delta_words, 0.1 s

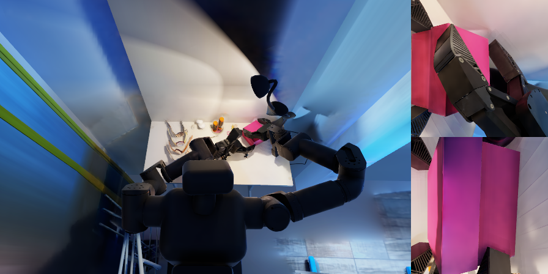R 240 1105 667, -48 56 67, -81 0 -58, 99. L 244 1155 608, 75 44 49, 54 1 -84, 98. Camera 1173, 0 88 47, 100 0 0

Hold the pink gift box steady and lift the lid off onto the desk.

R up 14 near 1 tipaway 0 close 5 L right 0 close 5
